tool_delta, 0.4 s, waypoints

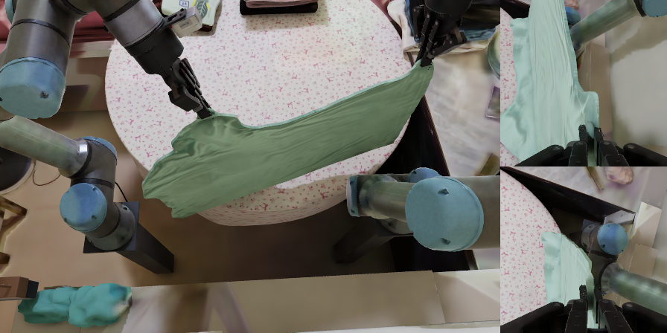R 350 563 495, 6 97 -21, 29 -22 -93, 9. L -89 552 363, 46 83 -31, 11 -40 -91, 9. Camera 1122, -1 91 41, 100 1 0

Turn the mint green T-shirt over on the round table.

R495518469503500501491 L508520476497504503491
